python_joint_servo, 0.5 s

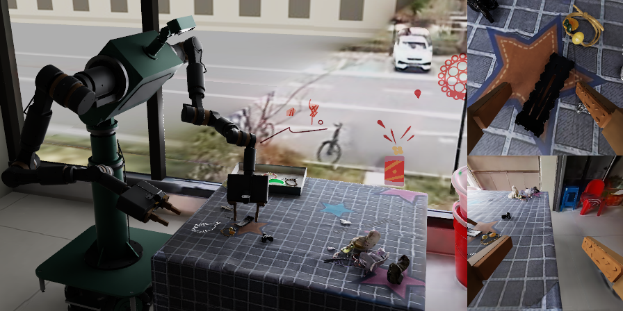R joints 109 -91 76 123 -29 -30 -157, 350 -433 129, 93 -1 -37, -1 -100 1, 72. L joints -162 -131 122 -46 -3 61 34, 492 -155 18, 13 -56 -82, -98 -21 -1, 66. Camera 1005 -1675 832, -32 88 -34, 94 34 0
right.servo_j([1.895, -1.587, 1.334, 2.140, -0.507, -0.520, -2.739])
right.gripper.move(0.072)
left.servo_j([-2.835, -2.295, 2.129, -0.795, -0.051, 1.066, 0.596])
left.gripper.move(0.066)

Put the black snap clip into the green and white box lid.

right.servo_j([1.891, -1.585, 1.339, 2.138, -0.504, -0.513, -2.738])
left.servo_j([-2.854, -2.301, 2.125, -0.753, -0.056, 1.043, 0.590])
left.gripper.move(0.034)
